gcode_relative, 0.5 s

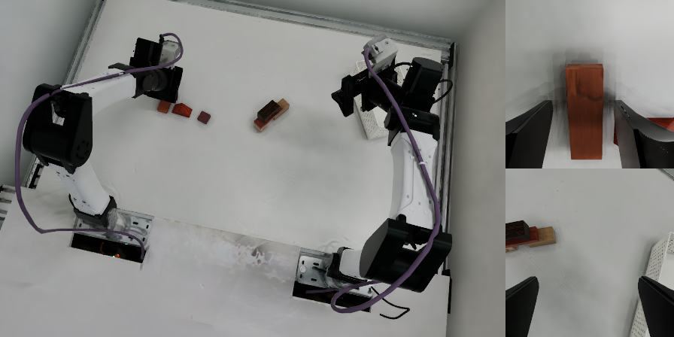R 423 -229 235, 62 61 -48, 70 -72 -1, 86. L 409 267 22, 48 -4 -87, -8 -100 0, 51. Camera -31 -84 998, 26 5 -96, 21 -98 0

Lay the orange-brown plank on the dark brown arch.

T1 G91 G1 X-0.3 Y0.0 Z-0.3 A0.0 B0.0 C0.0 S86.2
T2 G91 G1 X0.6 Y0.3 Z0.2 A0.3 B-0.2 C0.2 S12.8
